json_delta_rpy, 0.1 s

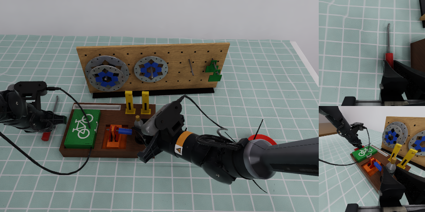R 339 64 89, 57 73 -37, 78 -62 -2, 25. L 391 331 17, 44 2 -90, 5 -100 0, 18. Camera 34 32 551, 63 -2 -78, 0 -100 3

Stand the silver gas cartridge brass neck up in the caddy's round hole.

{"right": {"position": {"x": 0.2, "y": 0.1, "z": -2.4}, "rotation": {"roll": 0.4, "pitch": -0.4, "yaw": -0.1}, "grip": 0.00}, "left": {"grip": 0.00}}
